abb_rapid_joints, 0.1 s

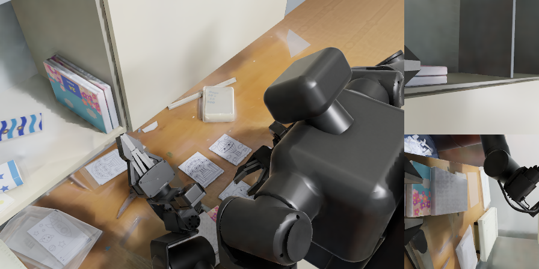R joints 20 -70 35 -142 -25 1 15, 182 -23 141, 19 94 -29, 98 -20 0, 45. L joints 26 25 -5 -140 2 -28 24, 334 226 425, 70 0 71, -1 -100 1, 0. Camera -114 528 986, 43 -54 -72, -78 -63 0
T_ROB_R: MoveAbsJ [19.6,-69.6,34.6,-142.4,-25.4,1.2,14.7], vmax, fine, tool0;
T_ROB_R: g_MoveTo 44.8;
T_ROB_L: MoveAbsJ [26.1,25.0,-4.6,-140.0,1.6,-27.7,23.8], vmax, fine, tool0;
T_ROB_L: g_MoveTo 0.0;

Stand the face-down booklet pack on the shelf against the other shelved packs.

T_ROB_R: g_MoveTo 46.2;
T_ROB_L: MoveAbsJ [32.4,25.4,-4.0,-144.7,5.5,-23.8,24.3], vmax, fine, tool0;
